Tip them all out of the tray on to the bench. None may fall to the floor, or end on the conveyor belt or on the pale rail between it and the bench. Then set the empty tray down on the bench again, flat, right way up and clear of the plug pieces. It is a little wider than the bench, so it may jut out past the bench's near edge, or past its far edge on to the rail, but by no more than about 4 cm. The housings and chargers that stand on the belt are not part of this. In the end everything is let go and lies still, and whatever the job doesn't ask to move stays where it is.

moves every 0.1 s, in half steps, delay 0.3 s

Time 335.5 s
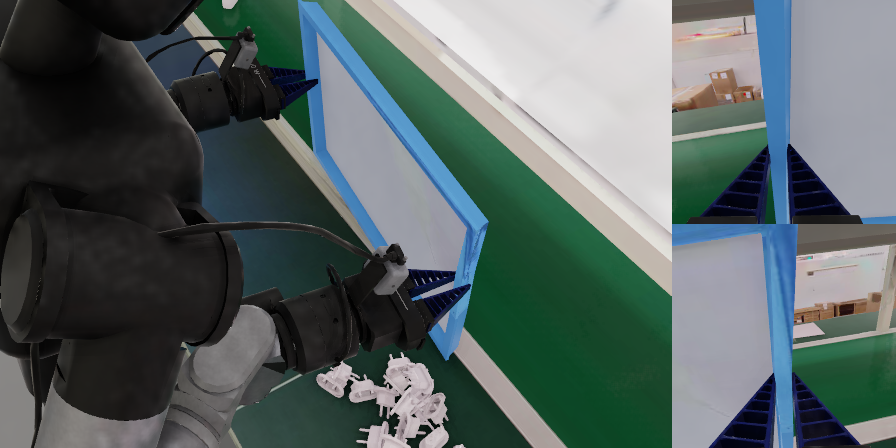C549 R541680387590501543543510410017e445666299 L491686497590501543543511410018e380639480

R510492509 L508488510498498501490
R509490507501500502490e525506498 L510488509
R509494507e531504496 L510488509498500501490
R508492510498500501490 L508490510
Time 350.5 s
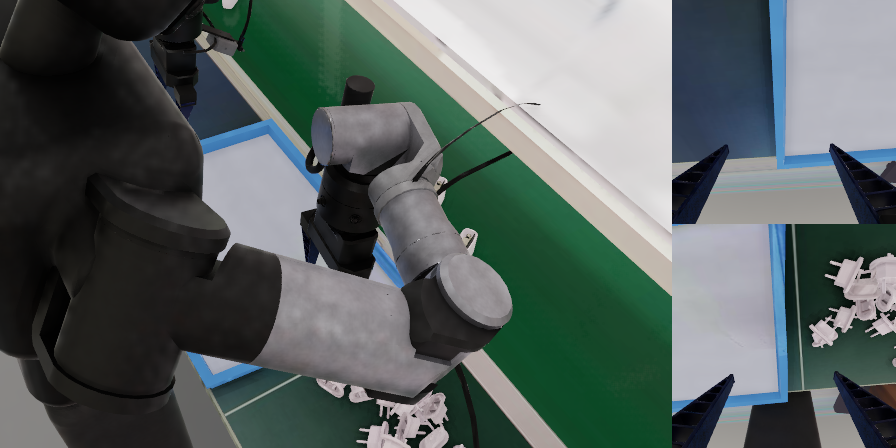C549 R496709399487599495545502411103e524640343 L426708498488599495545501411103e386601490

hold
hold
hold
hold
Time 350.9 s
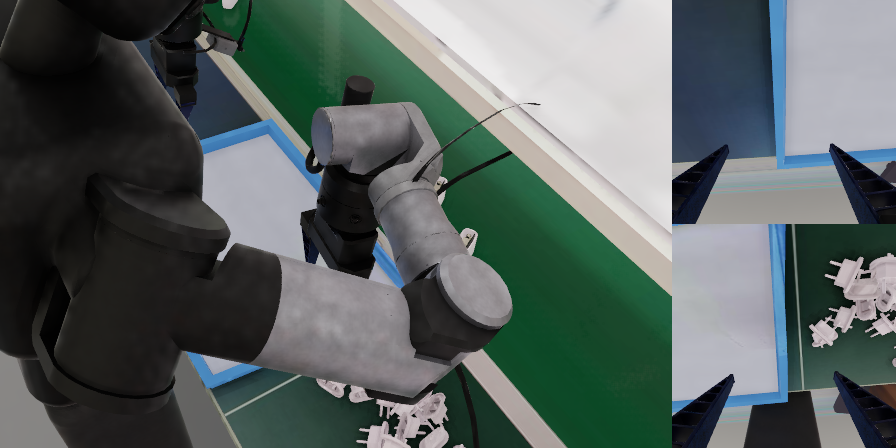C549 R496709399487599495545502411103e524640343 L426708498488599495545501411103e386601490

done
